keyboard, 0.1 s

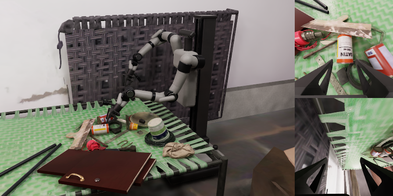R -189 654 2138, -45 88 -16, 31 -1 -95, 89. L -268 758 1646, -63 77 -13, -20 0 98, 62. Camera 848, 0 34 94, 100 0 0

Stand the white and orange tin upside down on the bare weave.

R> x1 L> a4 f8 w2 l1 z26
